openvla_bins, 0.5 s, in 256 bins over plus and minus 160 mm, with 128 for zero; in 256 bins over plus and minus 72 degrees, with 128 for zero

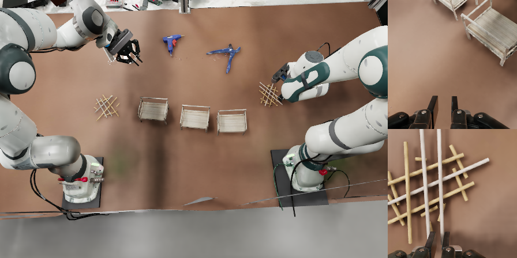R 466 -161 1243, 0 34 94, 72 -65 24, 12. L -268 -323 1132, 49 49 72, -70 71 -1, 20. Camera 1145, 0 -34 -94

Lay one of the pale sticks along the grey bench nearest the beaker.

128 130 137 128 128 128 31 128 128 128 128 128 128 57
